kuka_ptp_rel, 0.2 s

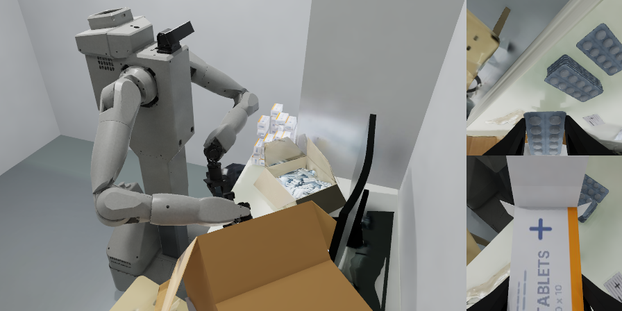R joints -31 -57 52 93 -8 17 86, 442 -235 96, -41 49 -77, 76 65 1, 51. L joints 51 28 -95 -117 -76 -40 63, 343 -114 90, 26 -29 -92, 75 66 1, 34. Camera 818 -1210 1134, -29 77 -56, 94 35 0

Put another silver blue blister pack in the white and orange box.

R: GRIP(47.7)
L: PTP_REL {A1 0.10, A2 -0.23, A3 -0.02, A4 0.32, A5 -0.04, A6 -0.08, A7 -0.10}
L: GRIP(30.8)
